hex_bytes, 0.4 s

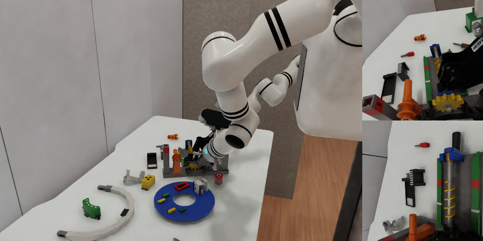R 47 476 858, -71 70 -9, 70 71 8, 12. L 48 482 821, -28 68 68, 95 28 12, 52. Camera 515, 0 37 93, 100 0 0

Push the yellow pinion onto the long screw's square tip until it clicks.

80A8087F68008008008F17D27FE7FB7FD7E57EDBF5
